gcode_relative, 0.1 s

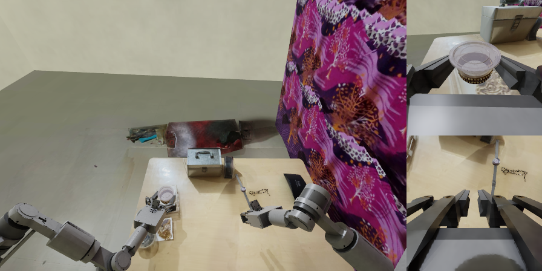R 461 -179 112, 45 17 -88, 35 -94 -1, 15. L 578 177 49, 88 -22 -41, -24 -97 0, 71. Base. Camera 104 -1 886, 73 0 -68, 0 -100 0

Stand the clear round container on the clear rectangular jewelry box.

T1 G91 G1 X0.0 Y0.0 Z0.0 A0.0 B0.0 C0.0 S12.6
T2 G91 G1 X0.0 Y0.0 Z0.0 A0.0 B0.0 C0.0 S74.2
